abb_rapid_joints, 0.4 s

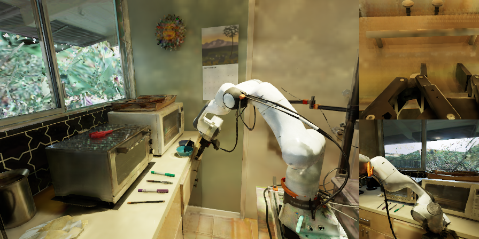R joints -25 39 -18 -104 65 146 -97, 553 -428 -67, 46 6 -89, -9 100 2, 45. Camera 203 765 517, 36 -90 -23, -93 -36 -4
MoveAbsJ [-24.6,39.0,-17.9,-103.9,65.3,145.8,-97.0], vmax, fine, tool0;
g_MoveTo 45.5;

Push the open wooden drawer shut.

MoveAbsJ [-24.2,40.2,-17.7,-102.4,66.5,147.8,-96.1], vmax, fine, tool0;
g_MoveTo 45.9;
